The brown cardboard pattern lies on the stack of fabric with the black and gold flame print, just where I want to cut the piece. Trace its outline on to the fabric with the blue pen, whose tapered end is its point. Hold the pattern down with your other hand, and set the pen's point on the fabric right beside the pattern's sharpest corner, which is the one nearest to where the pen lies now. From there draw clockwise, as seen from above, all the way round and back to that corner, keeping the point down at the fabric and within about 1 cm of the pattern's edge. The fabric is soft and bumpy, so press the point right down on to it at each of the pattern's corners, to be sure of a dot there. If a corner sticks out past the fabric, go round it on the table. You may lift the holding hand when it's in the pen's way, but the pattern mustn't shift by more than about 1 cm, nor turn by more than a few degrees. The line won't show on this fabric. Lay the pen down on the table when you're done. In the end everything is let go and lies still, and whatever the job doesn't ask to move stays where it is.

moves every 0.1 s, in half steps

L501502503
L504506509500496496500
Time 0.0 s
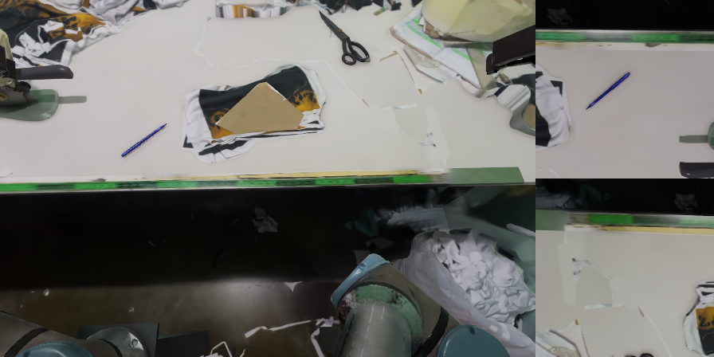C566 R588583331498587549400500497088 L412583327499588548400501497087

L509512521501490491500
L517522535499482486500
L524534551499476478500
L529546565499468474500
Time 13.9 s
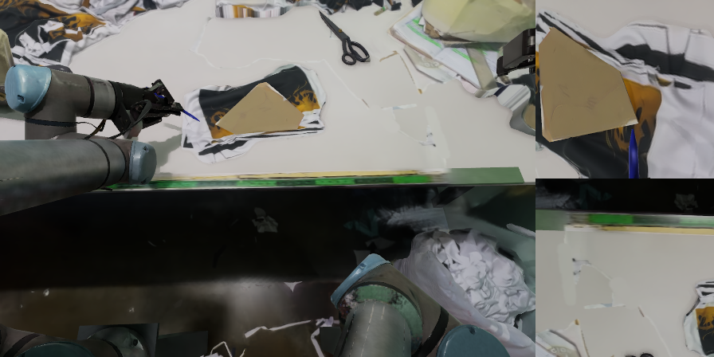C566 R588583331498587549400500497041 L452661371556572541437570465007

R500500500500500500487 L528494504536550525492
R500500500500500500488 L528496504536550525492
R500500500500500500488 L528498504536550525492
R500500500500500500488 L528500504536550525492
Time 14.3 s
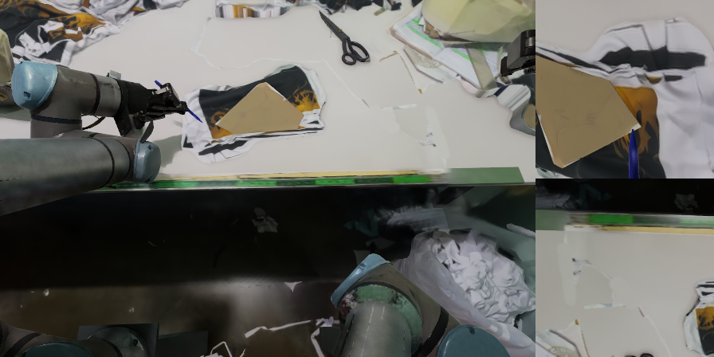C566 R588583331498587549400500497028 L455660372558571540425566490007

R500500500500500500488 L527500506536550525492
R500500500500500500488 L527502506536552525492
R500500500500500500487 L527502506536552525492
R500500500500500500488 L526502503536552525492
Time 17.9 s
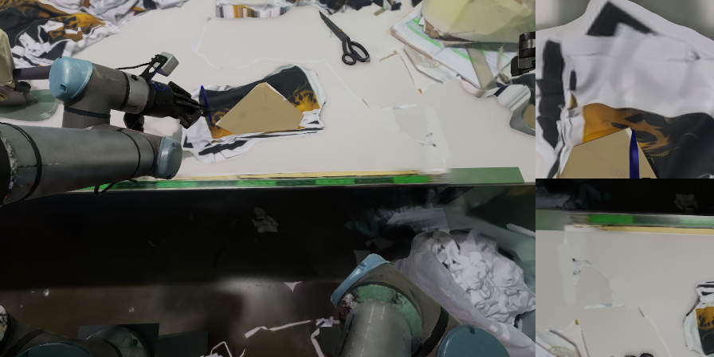C566 R588583331498587549400500497000 L467665374561572533453500588007

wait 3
R499500502
R499504509500502504500
R498508520500506507500
R497514533499510513500
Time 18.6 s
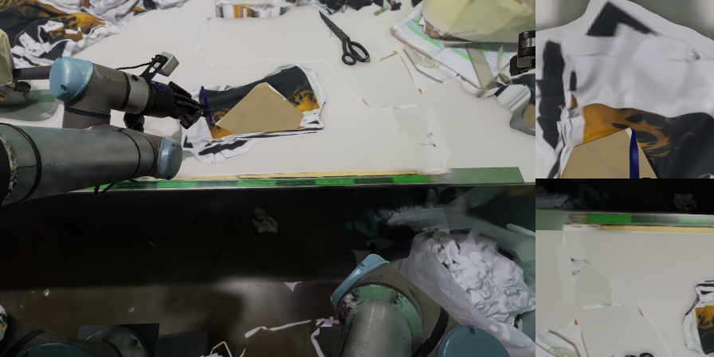C566 R588583332498587549400499498000 L467665374561572533453499588007

R494520547500514521500
R489528563498518527500
R484536576498522531500
R477544588495526536500
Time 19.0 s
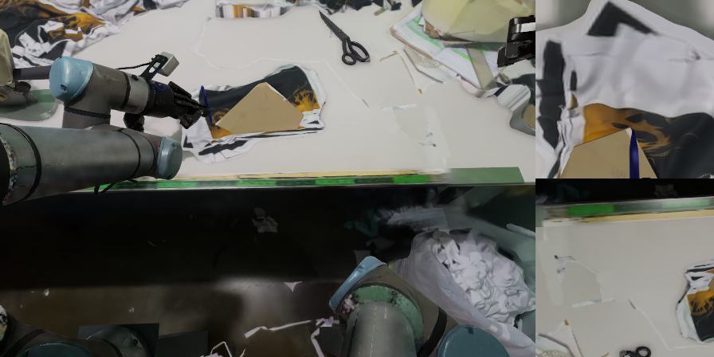C566 R587585338494587549401491504000 L467665374561572533453499588007

R471552599492530542500
R462562607490534545500
R452572613487536550500
R441580619485538554500
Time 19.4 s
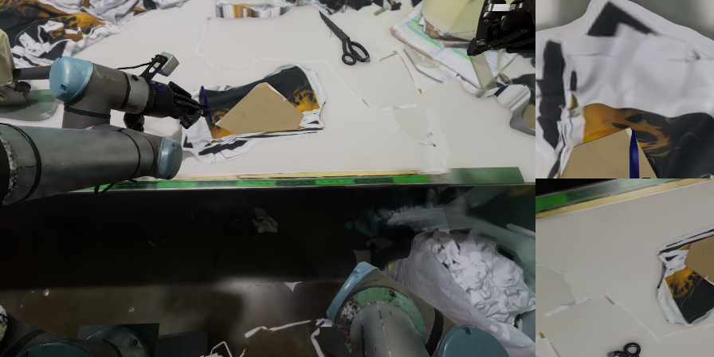C566 R583593351483587547406471519000 L467665374561572533453499588007

R429592623482540556500
R416602622476542558500
R404614620472544558500
R390624615466546559500
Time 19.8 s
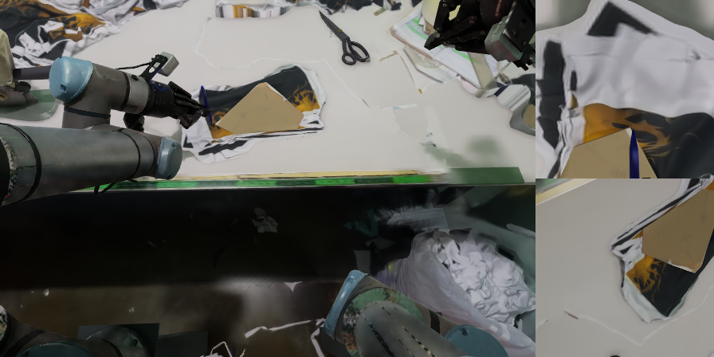C566 R574605366470585544420453537000 L467665374561572533453500588007

R377632610464546558500
R366640601460546558500
R358648591456546558500
R350652577452544556500
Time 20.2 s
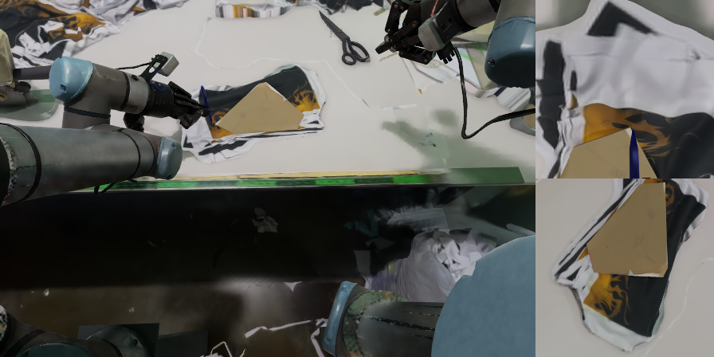C566 R559621379458583537442444559000 L467665374561572533453499588007

R343656565450544552500
R339658551446542550500
R337658536444542546500
R337656522444540542500
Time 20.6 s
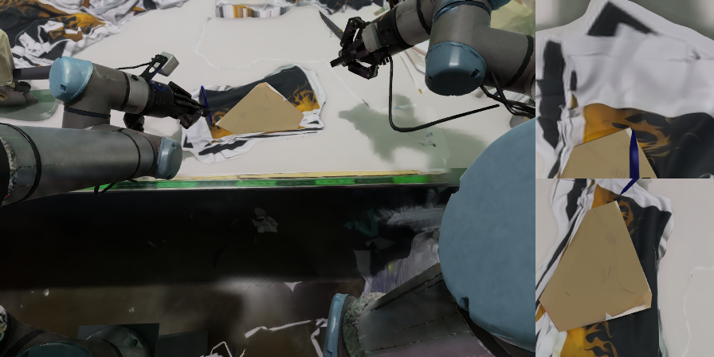C566 R542637386447580530463447577000 L467665374561572533453499588007

R340652510443538539500
R345648497443534534500
R353640487445532531500
R362632479447530527500
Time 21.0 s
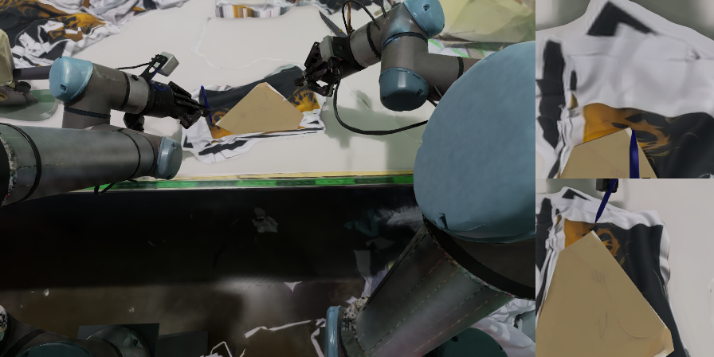C566 R521657387438576519486465593000 L467665374561572533453499588007

R374622474452526523500
R388610470456524521500
R402596469461520517500
R417580471465516512500
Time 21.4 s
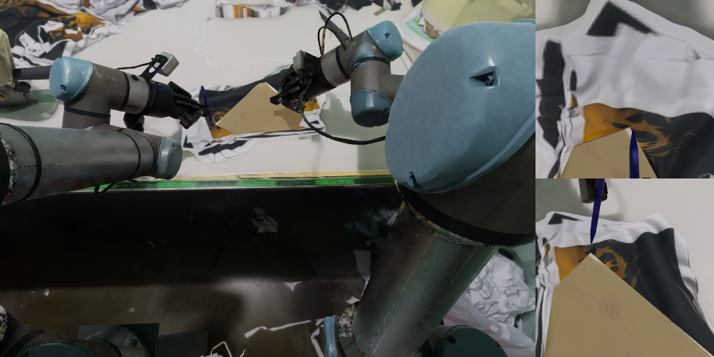C566 R507670384433573512498483598000 L467665374561572533453499588007

R436564475472512509500
R454546480480510507500
R471528490488506505500
R482516495494504503500
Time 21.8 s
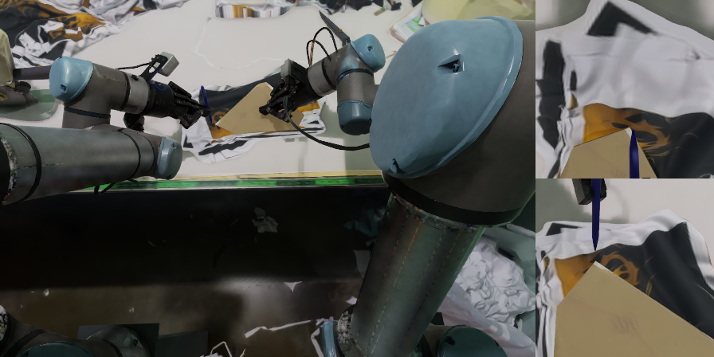C566 R501676381431572508503492600000 L467665374561572533453499588007

R490510497
R497506498
R498504499
hold
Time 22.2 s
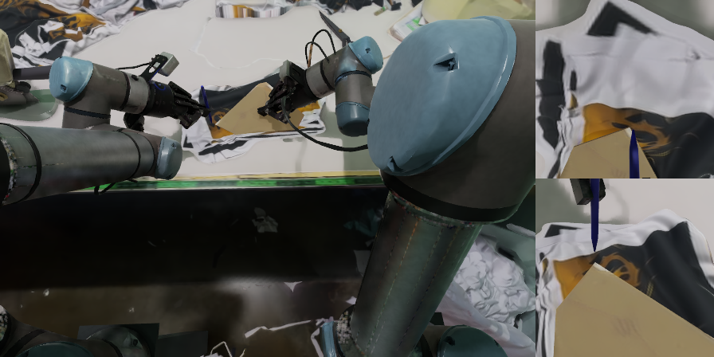C566 R500677381431572507504493600000 L467665374561572533453499588007

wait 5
R498500499
R498502499 L500502500
R497504498
R497504498 L500504500
R497506498 L500504500
R497506498 L500504500
R498506499 L500506500
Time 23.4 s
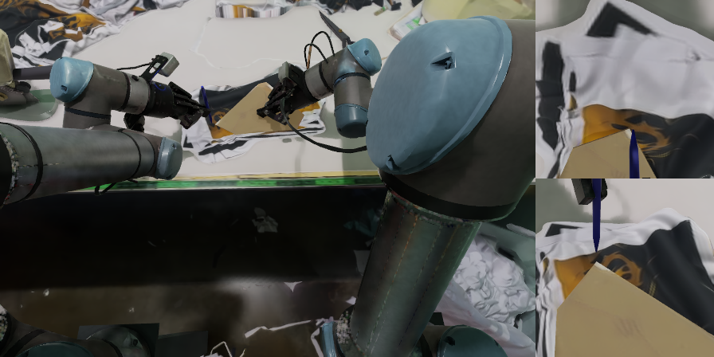C566 R500678381430571507504493600000 L467666374561572533453499588007

R498506499 L500506500
R500508500 L500506500
R500508500 L500506500
R500508500 L500506500
